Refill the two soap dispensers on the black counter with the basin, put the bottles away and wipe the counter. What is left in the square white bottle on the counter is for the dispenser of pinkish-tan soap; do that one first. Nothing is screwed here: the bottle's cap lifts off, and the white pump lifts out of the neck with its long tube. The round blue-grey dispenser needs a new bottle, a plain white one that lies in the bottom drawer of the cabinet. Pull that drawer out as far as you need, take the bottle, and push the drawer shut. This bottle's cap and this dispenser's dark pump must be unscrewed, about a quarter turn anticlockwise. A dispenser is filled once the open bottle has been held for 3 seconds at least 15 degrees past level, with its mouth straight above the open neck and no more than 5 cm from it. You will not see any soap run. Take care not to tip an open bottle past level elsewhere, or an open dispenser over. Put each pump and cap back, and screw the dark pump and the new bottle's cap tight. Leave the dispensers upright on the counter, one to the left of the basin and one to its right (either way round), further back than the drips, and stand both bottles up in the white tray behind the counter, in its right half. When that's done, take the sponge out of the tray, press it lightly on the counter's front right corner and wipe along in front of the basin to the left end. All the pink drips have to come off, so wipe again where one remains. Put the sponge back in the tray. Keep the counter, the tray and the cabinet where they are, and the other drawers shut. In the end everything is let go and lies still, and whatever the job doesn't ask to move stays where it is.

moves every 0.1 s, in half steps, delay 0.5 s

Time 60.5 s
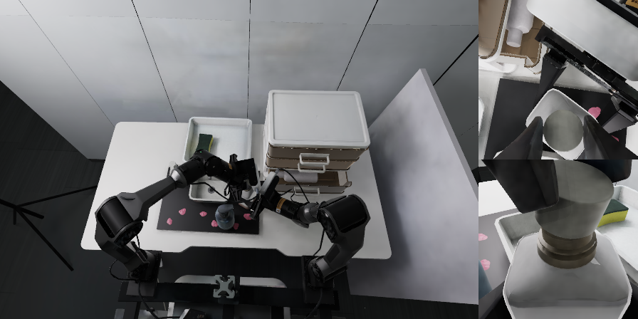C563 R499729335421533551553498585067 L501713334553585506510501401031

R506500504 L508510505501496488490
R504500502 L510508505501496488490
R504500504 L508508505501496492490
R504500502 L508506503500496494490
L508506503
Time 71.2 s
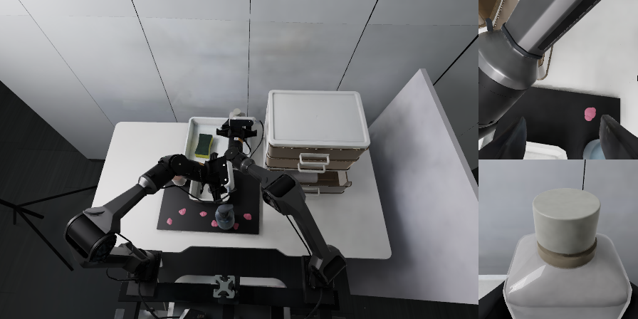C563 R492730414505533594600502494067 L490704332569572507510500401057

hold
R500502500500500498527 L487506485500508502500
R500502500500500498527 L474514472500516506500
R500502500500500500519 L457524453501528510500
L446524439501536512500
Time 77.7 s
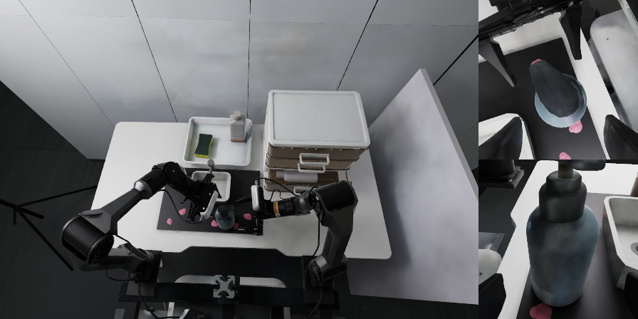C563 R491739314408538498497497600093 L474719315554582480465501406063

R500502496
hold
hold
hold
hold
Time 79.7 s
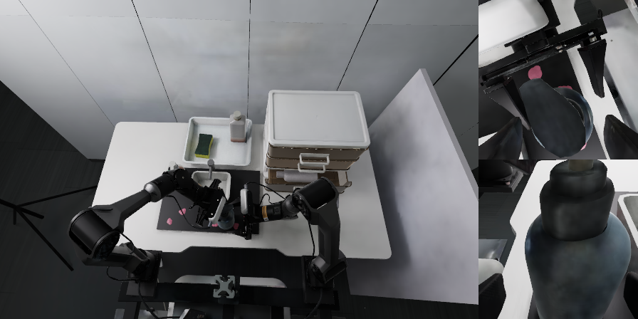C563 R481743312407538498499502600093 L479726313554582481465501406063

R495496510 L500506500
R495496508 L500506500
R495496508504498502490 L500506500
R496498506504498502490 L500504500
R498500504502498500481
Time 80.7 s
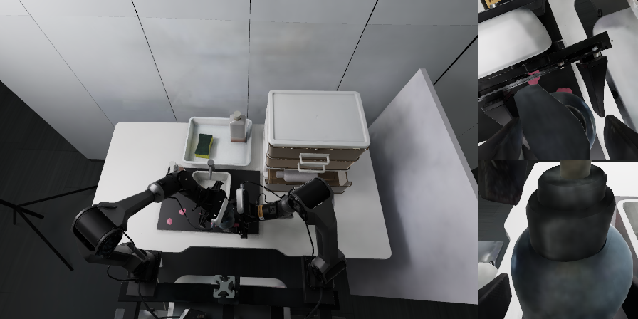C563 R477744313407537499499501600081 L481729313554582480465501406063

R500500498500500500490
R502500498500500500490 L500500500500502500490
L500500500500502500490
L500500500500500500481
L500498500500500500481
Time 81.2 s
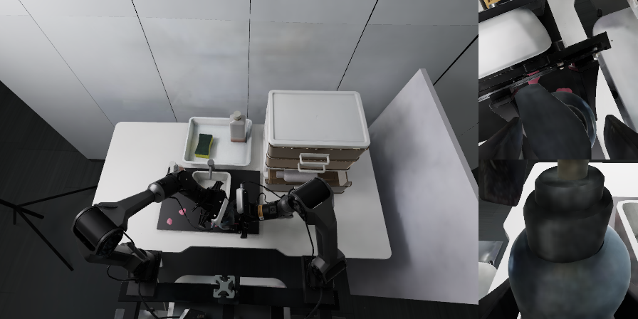C563 R477744313407537499499500600066 L481729312554582480465500406063

L500498500500500500481
L500498500502500500481
L500498502502500500481
L500500502502500500490
L500500502502500500490
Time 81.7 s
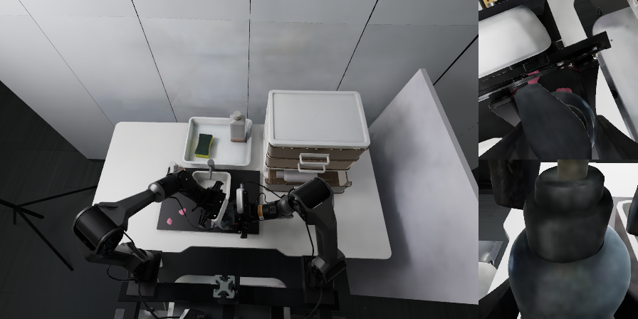C563 R477744313407537499499500600066 L481729312554582480464500407043

L500500502502500500490
hold
hold
hold
hold
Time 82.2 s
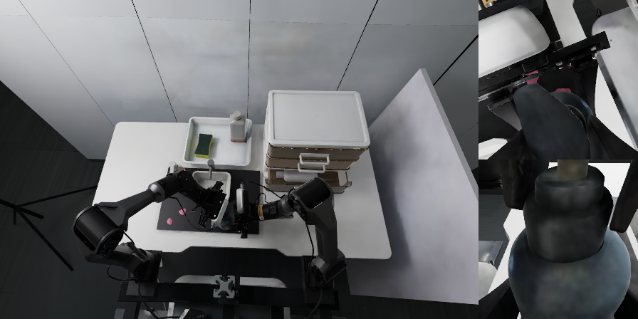C563 R477744313407537499499500600066 L481729312554582480464500407036

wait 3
L500500500500490500490
L500500500500480500490
L500500502500466500490
L500500504498456500490
L500500506496448500490
L500500506496446500490
L500500506498446500490
L500500506498446500490
L498500504500448500490
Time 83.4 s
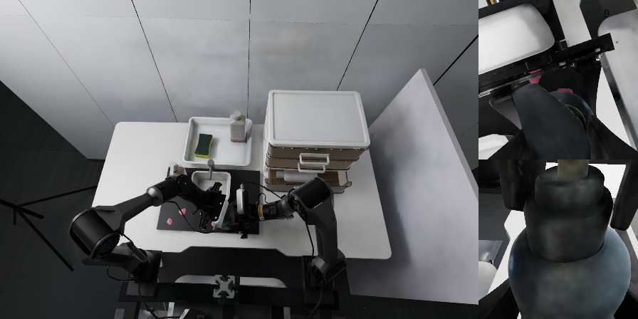C563 R477744313407537499498498600066 L481729312555582486473502404036

L498500504500448500490
L498498504500452498490
L498500504498456498490
L498500504498460498490
L498500502500464500490
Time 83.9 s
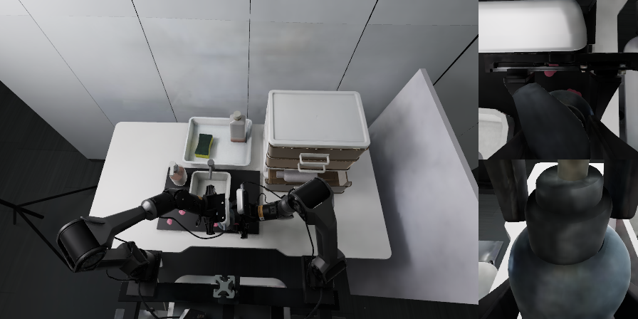C563 R477744313407537499498500600066 L481729312556583505508501400036

L498500502500464500490
L498500502500466500490
L498500502500462500490
L498500502500460500490
L496502502500456500490
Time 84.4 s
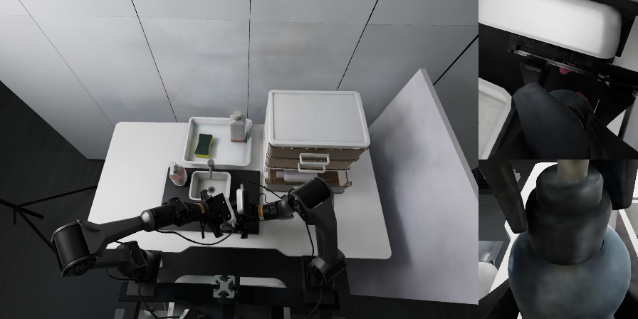C563 R477744313407537499498500600066 L481729313551583522538501407036

L496502504500452502490
L496502506500450502490
L496502506500448502490
L496500506500450502490
L496498506500452502490
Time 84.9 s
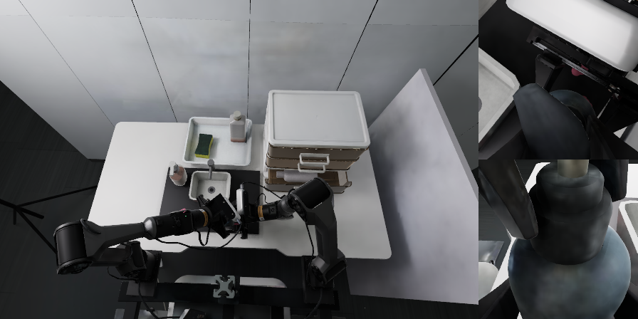C563 R477744312407537498498500600066 L480729313544583535559502420036

L496498506500460502490
L498498504502468504490
L498486504502482504490
L500472504502490502490
L500462504
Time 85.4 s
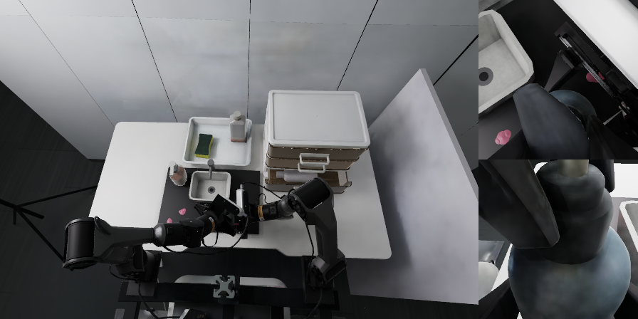C563 R477744312407537498498500600066 L480729313530583547582502443036

L502456504
L502456502
L502456502
L498470502
L494484502
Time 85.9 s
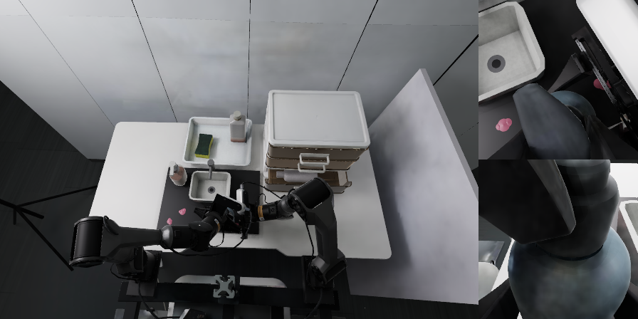C563 R477744312407537498498500600066 L480727313521583551590503457036

L492494503
L494496502
L494496502
L494496502
L496496502
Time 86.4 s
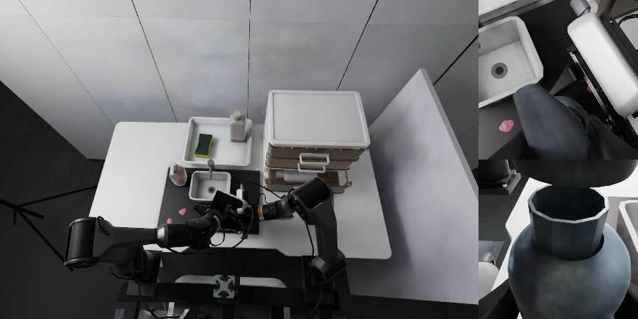C563 R477744312407537498498500600066 L481720313523583551590502457036

L498496502
hold
hold
hold
hold
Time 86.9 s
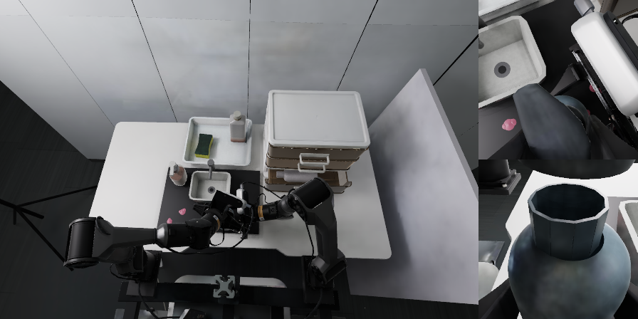C563 R477744312407537498498500600066 L480720314522583551590503457036

R500500502500500500528 L478492497498510496490
R500500502500500500528 L457484493496518494490
R498500500500500500519 L435500492494530492490
L427522491494536492490
L441530492496532492490
R514492499 L456548495498528494490
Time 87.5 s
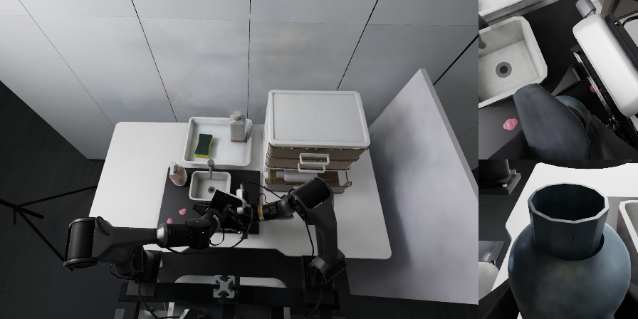C563 R477744312407537498498500600070 L480719314522583551590503457036

R528486500 L464562498500526494490
R542482499 L464574502500528494490
R534486492 L478552501500520496490
R535486488 L482554501504518496490
R541484487 L482562503506516496490
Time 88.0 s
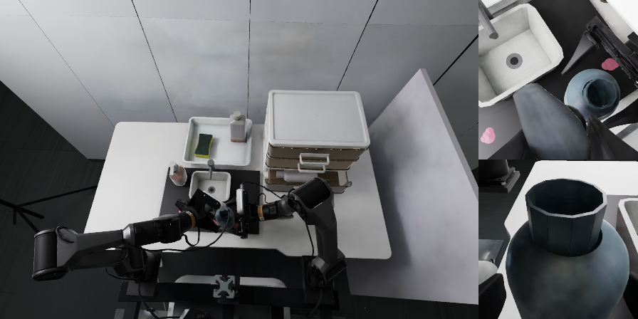C563 R478744313407538499499500600093 L466720313533584543582498442036

R547480489 L476576506506518496490
R559480490502500494500 L476582504508518499490
R570482492505504490500 L476586504510516501490
R559490490505506488500 L482566505508510499490
R560504494511512479500 L488550503508508499490
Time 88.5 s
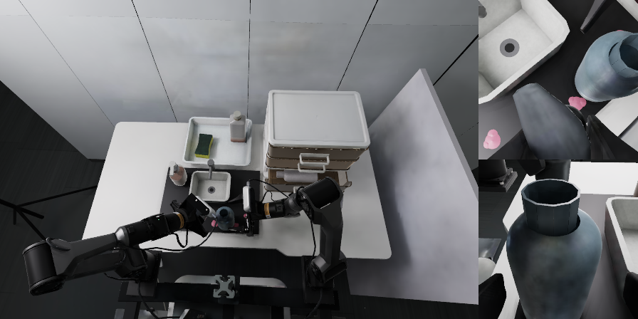C563 R484742315407537500500499600093 L459732313540584538572497431036

R562512498516518471500 L490540503508506501490
R566518504520522465500 L492528503506502502490
R567522508522524463500 L492516503
R565522514522526463500 L494508502
R565520516522526461500 L496508498
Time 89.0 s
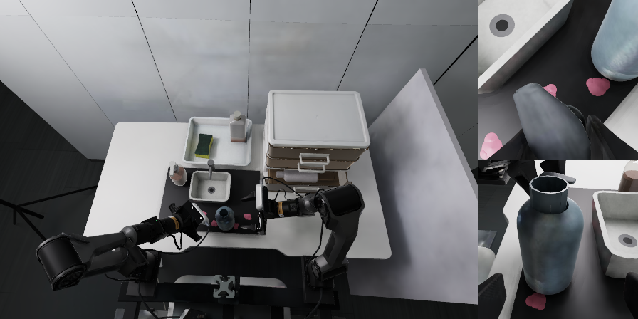C563 R495738315409541505503495600093 L453747313543583536565500424036

R567520514522526461490 L496508498
R567520512522526461490 L496508498
R571518512519524459481 L496506498
R575514511517524457483 L498504498
R581510513513522455481
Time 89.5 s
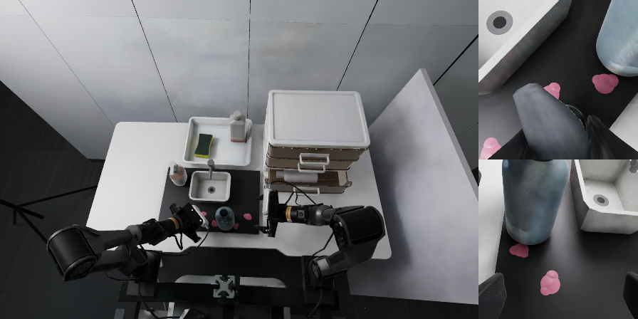C563 R508740317423559525514478596093 L453750314543582538563503422036

R587508513509522453485
R591504512505520454481
R593498512501516454483
R569494512500512466490
R569488514496508470483
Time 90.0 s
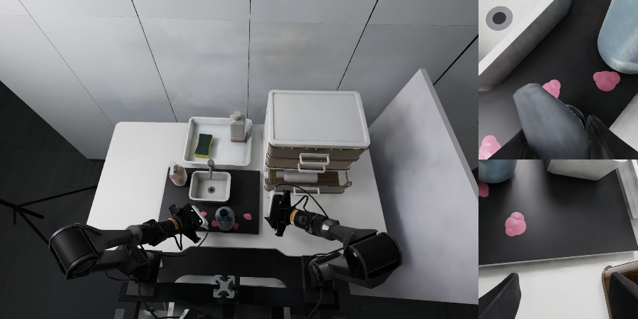C563 R521742322448572547521458588066 L452751314543582538563503423036

R573486515494508472485
R557488510495504478492
R557488508491502481500
R563486510489502481500
R569484512489502479500
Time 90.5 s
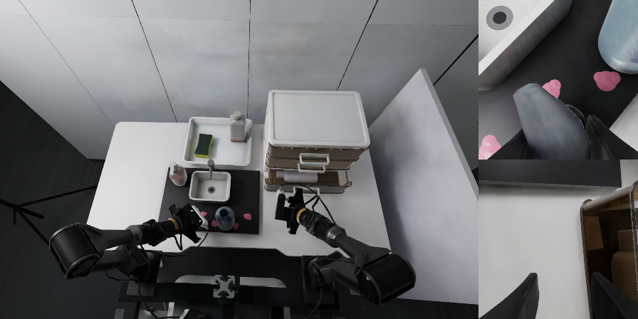C563 R538742324477581553516449585037 L452751314543582538564503423036

R563486508489500483500
R553490507489500487500
R540492503491500491500
R532494502492500493500
R526498500492500495500
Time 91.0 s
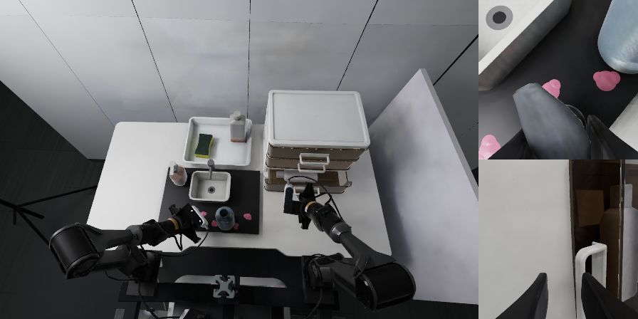C563 R551739328492587549511451587026 L452751314543582538564503423036

R522500501492500497500
R518502499492500497500
R518502499494500496500
R518502499494500496500
R516504499494500496500
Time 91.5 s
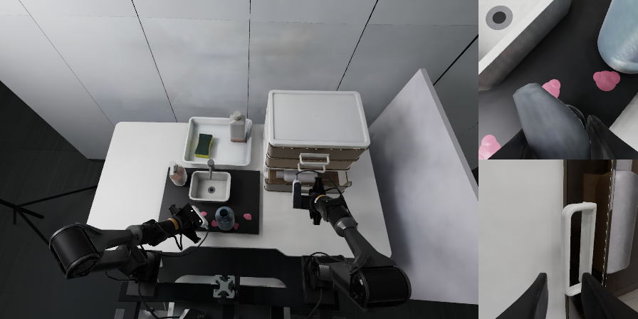C563 R560737329500589545506455589026 L452751314543582538564503423036

R510504497494500498500
R504506498
R502506496
R500506496
R500506496
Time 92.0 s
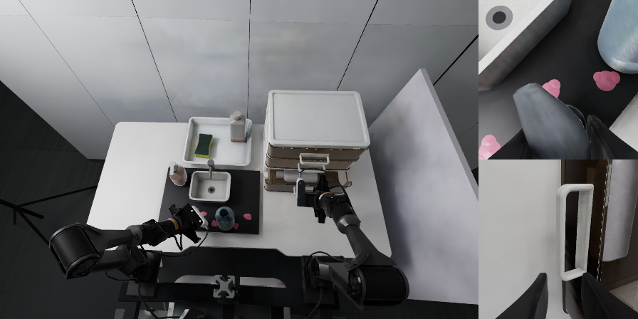C563 R564736330502590543505457590026 L452751314543582538564503423036

R500506496
R500504498
hold
hold
hold
hold
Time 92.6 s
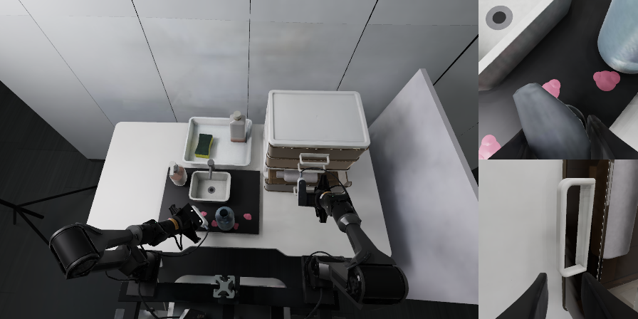C563 R565736330503591542504458591026 L452751314543582538564503423036

R492514506500500500495 L508512497500506500504
R485526511500500500495 L518526495500510500500
R485522513 L518522495502510498500
R487524515 L514516497502506498500
R489526511 L508512499
R489528511 L504514500
R490522507 L502510500
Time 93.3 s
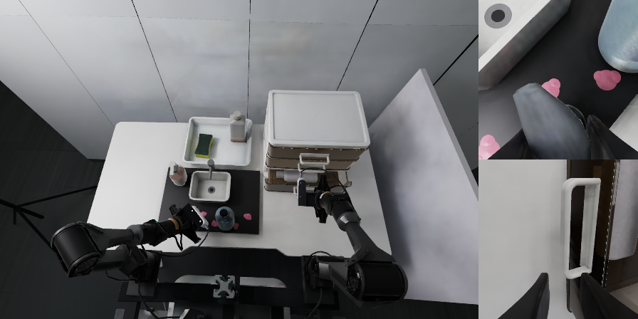C563 R565737330502592540506460591023 L453753313543582538563503422036

R490518507 L502504500
R492518504
R492520504
R492520504
R492518504
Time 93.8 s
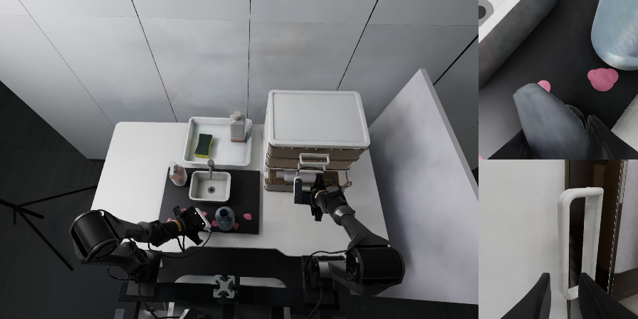C563 R563742333503592540507460591022 L454756313544582536560503420036

R494512502
R494508500
R494504498
R494504496
R494504496502496502494
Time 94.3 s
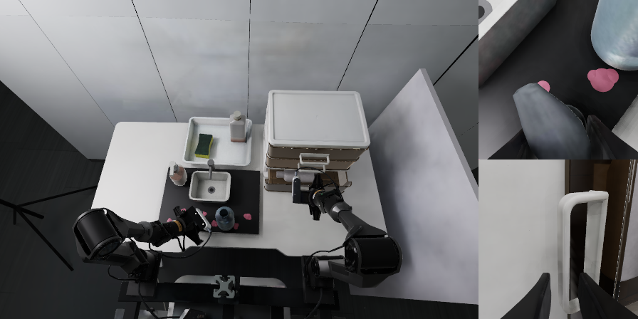C563 R563745334503592540507460591022 L455757313544582536560503420036

R494504496502496502494
R494502498502496502489
R496500500500498500490
R498500500500500500493
R500500500500500500494
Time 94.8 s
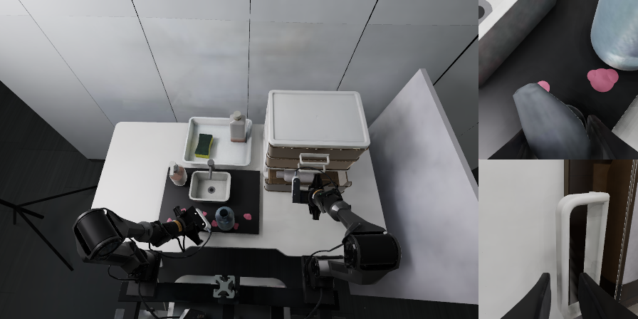C563 R563746335503591540507459591020 L455757313544582536560503420036

R500500500500498500495
R500500500500498500495
R500500500500498500504
hold
hold
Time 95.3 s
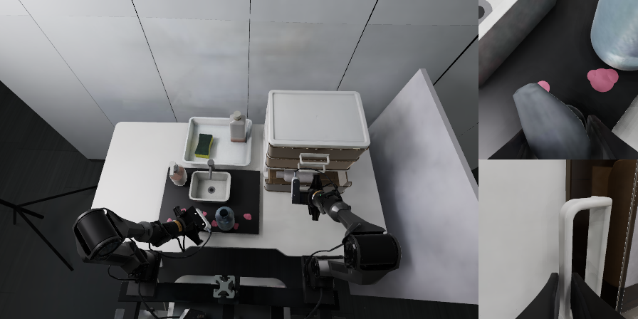C563 R562746335502591541506459591008 L455757313544582536560503420036

hold
hold
hold
R499502478496498498500 L500500500500500500528
R497502458492498499500 L500502500500500500528
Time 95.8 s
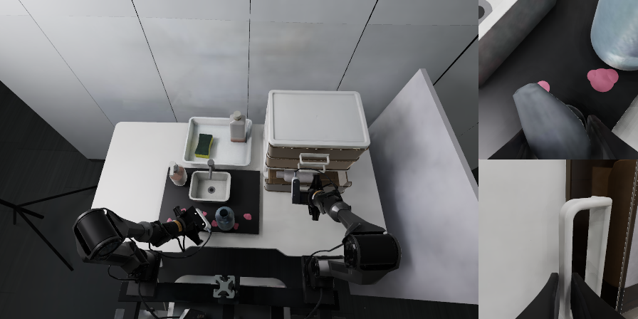C563 R562746335502591541506459591008 L455757313544582536560503420036

R496502438488498499500 L500500500500500500518
R497502428484498499500
R497504424482498499500 L496492496
R495504424482498499500 L490484493
R495502424484498499500 L485476487
R497504424484498501500 L481474483
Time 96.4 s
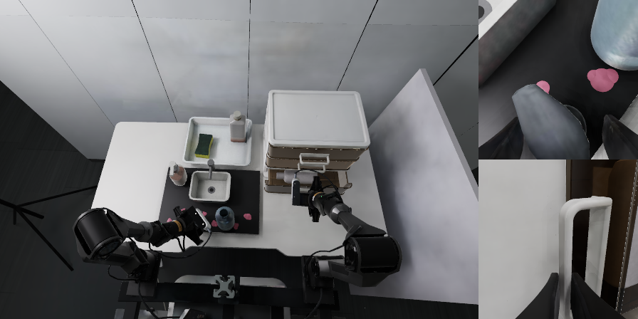C563 R562746332502592540506460591008 L455757313544582536560503420062

R496502444486498501500 L483482487
R497502450488498501500 L485488489
R497502452488500499500 L490490493
R497502452488500499500 L490490495
R497502460490500501500 L492494495
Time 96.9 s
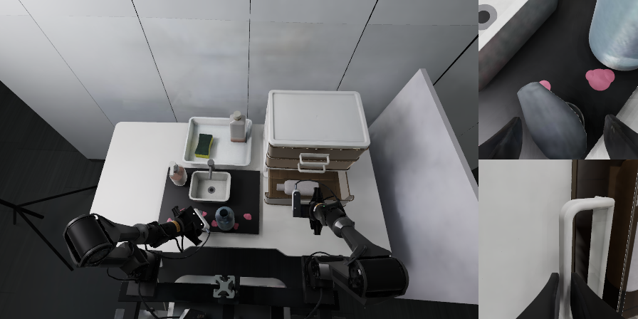C563 R561746319502595532506468594008 L454754312545581537560503420063

R500502466492498501500 L494496496
R500502468492498501500 L496498498
R498502468492498499500 L496500500
R498502468492498499500
R500502470492500499500
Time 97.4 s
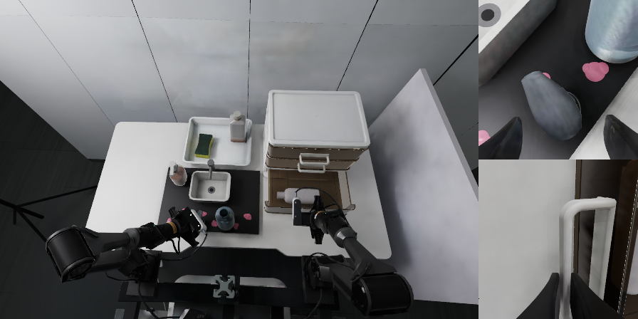C563 R560746311501596527506473596008 L452751310545581537560503420063

R500502472492500501500
R501502478494500500500
R501502482494498498500
R501502486
R501502486
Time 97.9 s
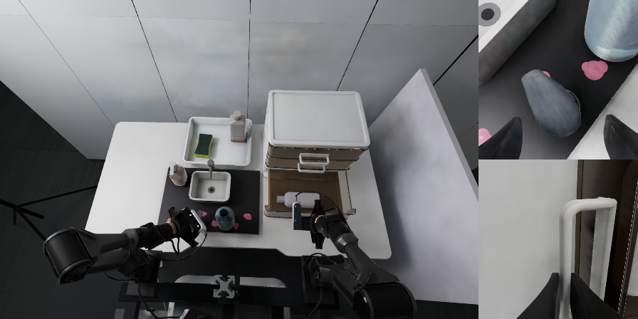C563 R560747307501597525506475597008 L452751310545582537560503420063

R501502486
R501502486
R501502490
R501502492
R502500496
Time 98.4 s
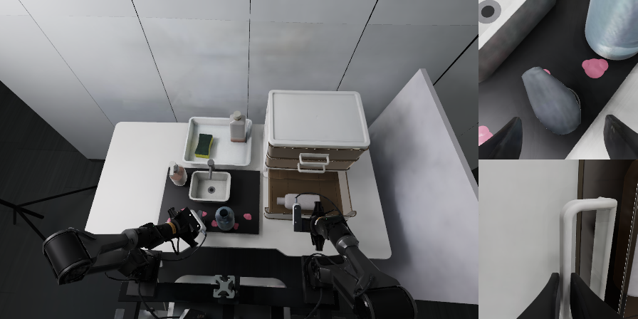C563 R560747305501597524506476597007 L451751310544582536560503420063

R500500496
hold
hold
hold
hold
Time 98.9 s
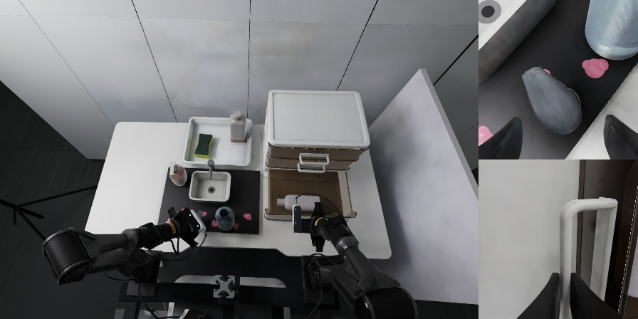C563 R560747304501597522506477597007 L451751310544582536560503420063

R500500500500500500516
R500500500500500500516
R500500502500502500511
R501498508
R501498508
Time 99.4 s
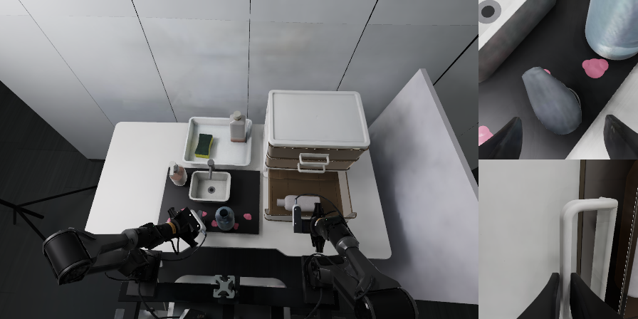C563 R560747304501598522506478597007 L451751310544582536560503420063

R501498508
R501498508
R500478504
R500460500
R498442494
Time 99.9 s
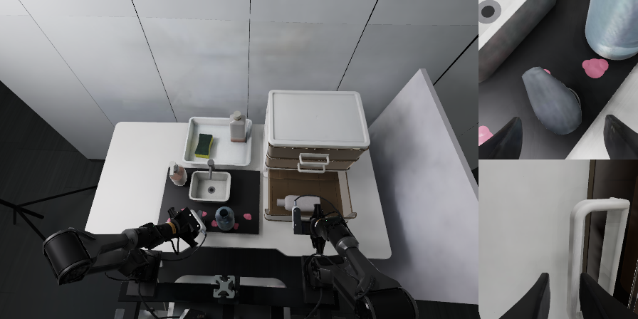C563 R560747302501598520505480598023 L451751310544582536560503420063

R495436488
R483438509488496501521
R470444530478496499521
R455460555474496498534
R450480563470496494524
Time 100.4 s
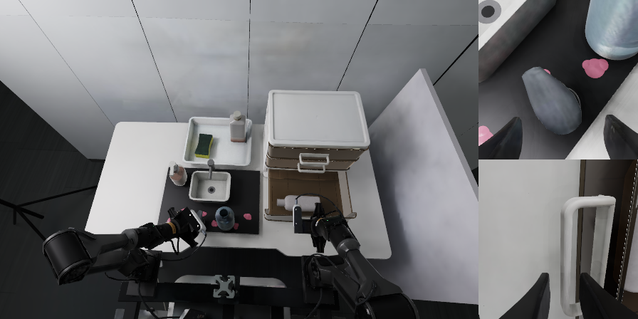C563 R560744303502598522506478597023 L451751310544582536560503420063

R463494544476498496513
R463502546478498493511
R463506546475496492510
R463506546477496491505
R466508540480498493500
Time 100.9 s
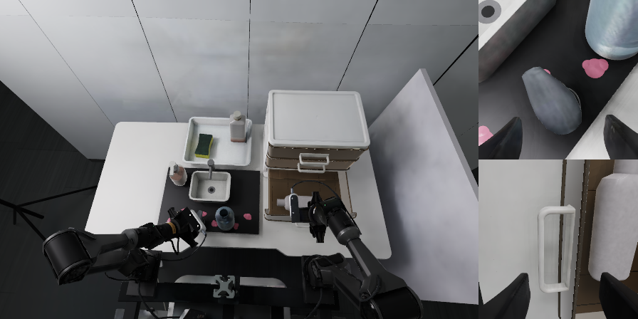C563 R556733309503599513501487599060 L451751310544582536560503420063

R474510532482498493500
R478510527484498493500
R479508521486498495500
R485504515488498497500
R487504511490500497500
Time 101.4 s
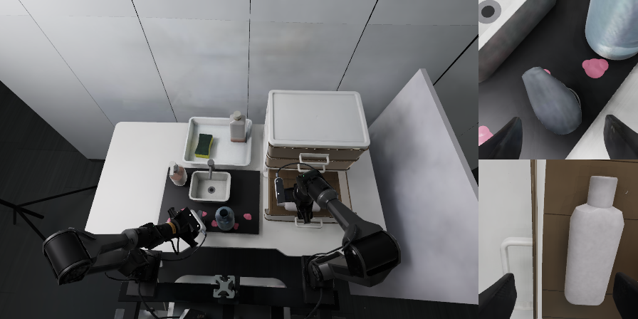C563 R548734321508600498498503600076 L451751310544582536560503420063

R489504509490500497500
R488506507492500497500
R488506507492500497500
R488506507492498499500
R492504504492498499500
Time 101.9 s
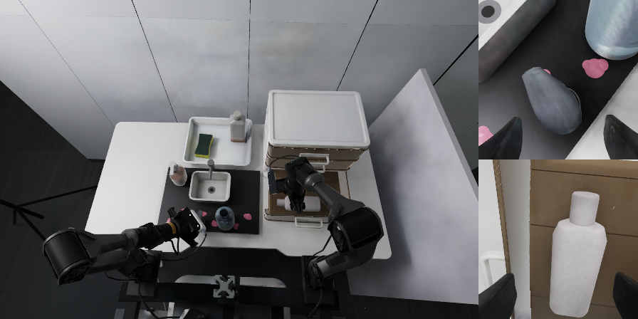C563 R544736327512599489497511599076 L451751310544582536560503420063

R494500500
R496498496
R498498496
R498498496
R498498496
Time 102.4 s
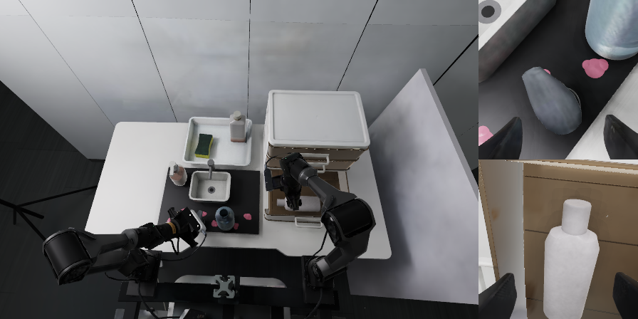C563 R542738329513598486497515599076 L451751310544582536560503420063

R498498496
hold
hold
hold
hold
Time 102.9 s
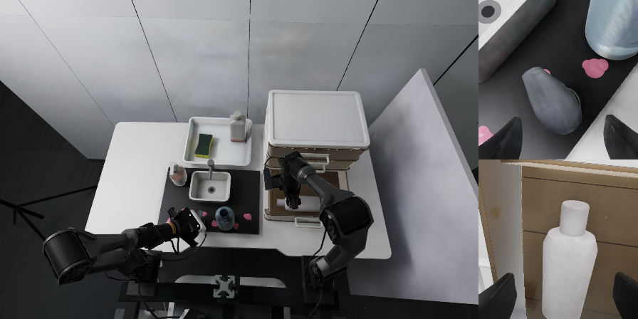C563 R541738330514598485497516599076 L451751310544582536560503420063

R498514500
R498528500502502502500
R500536502
R502540502
R506540506
R512538505
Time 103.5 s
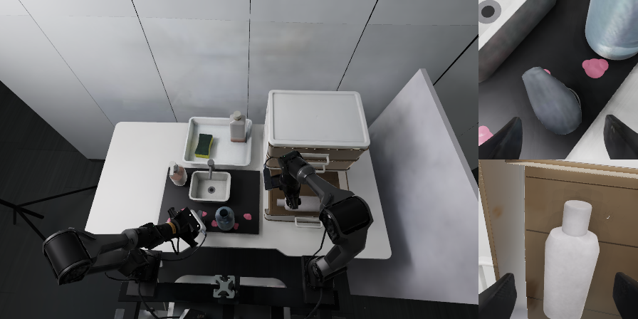C563 R541738329514598483497517598076 L451751310544582536560503420063

R518536505
R524534502
R524532500502506498500
R524530498502508498500
R518522499502508498500
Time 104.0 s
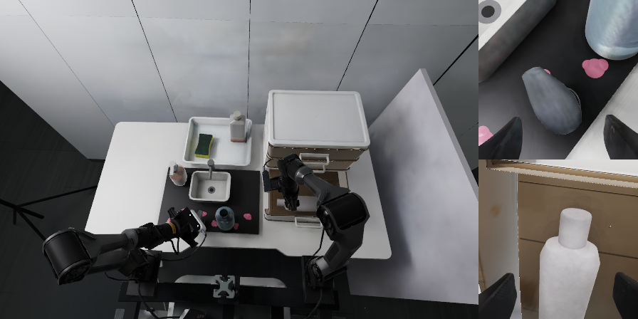C563 R541743329514598484496517598076 L451751310544582536560503420063

R516522499502510500500
R514522499502510500500
R512522497502510498500
R510522497502508498500
R508522497502506500500
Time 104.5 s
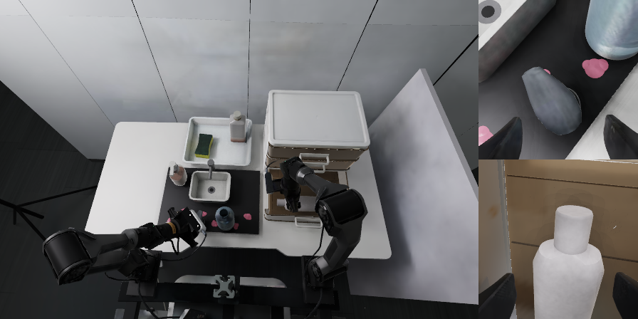C563 R543749329513598483498518598076 L451751310544582536560503420063

R508524499
R508522499502504500500
R506516500
R506510500
R508508497502504498460
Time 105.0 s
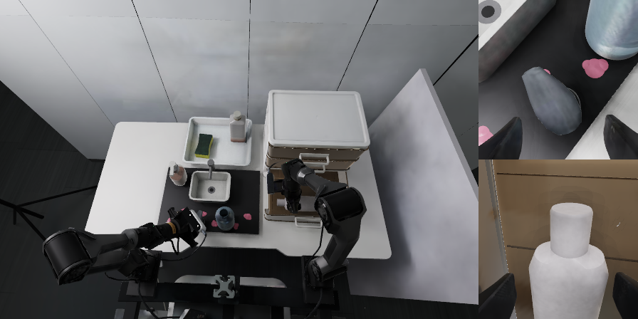C563 R544752329512598482503518598076 L451751310544582536560503420063

R508506497502504498460
R506506498502502500460
R508506497502502500460
R508506497502502498460
R508506497500502498460
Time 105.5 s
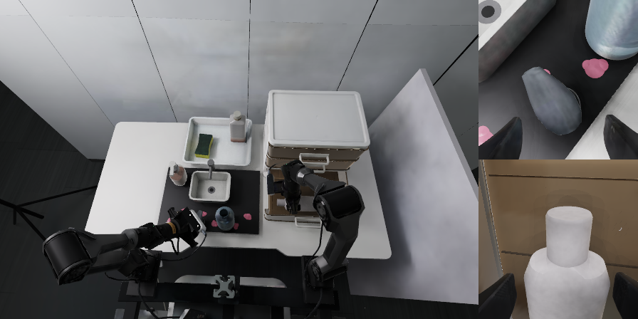C563 R544754329512598482504518598069 L451751310544582536560503420063

R508504496
R508504497
R506504498
R506504498
R506504498
